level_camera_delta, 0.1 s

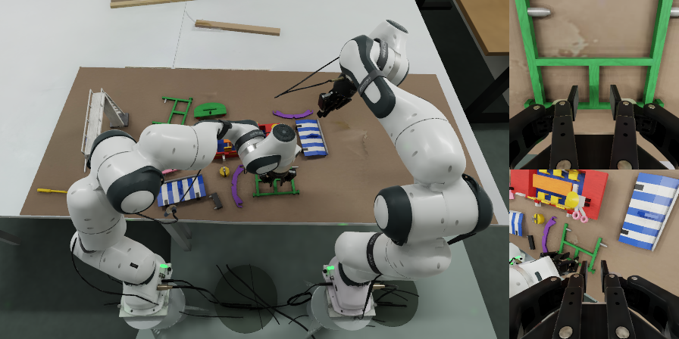R 250 845 657, -38 92 -13, 85 40 35, 19. L 102 1087 501, 0 100 -1, 100 0 8, 39. Camera 1126, 2 89 46, 100 -2 0

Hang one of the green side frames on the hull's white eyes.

R500500500500500500499 L498507499500501500499
